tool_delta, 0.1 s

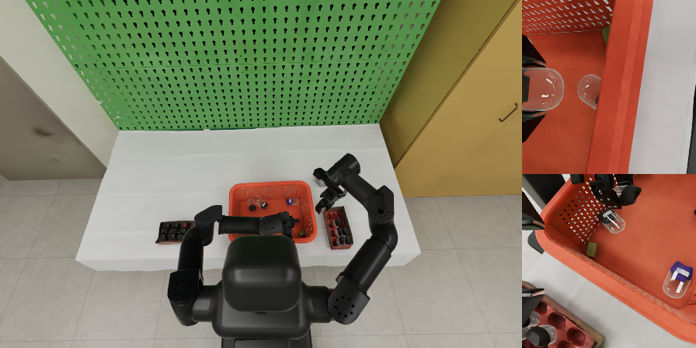R 268 1194 533, -25 94 -25, 79 34 50, 54. L 91 1297 503, 6 93 36, -98 13 -16, 40. Camera 1403, -2 85 53, 100 2 0

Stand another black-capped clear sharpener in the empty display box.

R514481495506496486501 L501487487507489513460
